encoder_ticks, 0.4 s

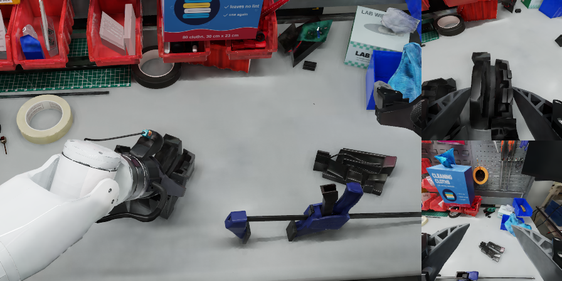R joints -22 -23 58 -106 116 59 -51, 588 -319 342, 90 4 -44, 4 -100 0, 76. L joints -7 -61 16 -73 -113 39 15, 653 35 39, 54 -31 -78, -48 -88 1, 65. Camera 90 -16 901, 60 -3 -80, -6 -100 0
1801,1784,2710,844,3366,2720,1473,76,1970,1358,2230,1217,758,2493,2222,65

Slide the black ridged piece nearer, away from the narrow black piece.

1801,1784,2710,844,3366,2720,1473,76,1965,1358,2236,1212,753,2490,2227,24
